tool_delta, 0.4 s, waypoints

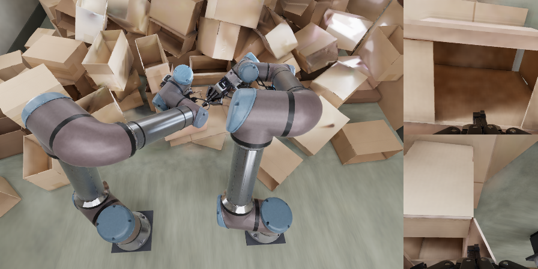R 5 844 685, -71 64 -30, 39 -1 -92, 0. L -127 853 732, -16 91 39, -92 0 -39, 0. Camera 1119, -1 86 52, 100 1 0

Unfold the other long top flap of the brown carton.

R500500500500500500501 L476500497500500500499
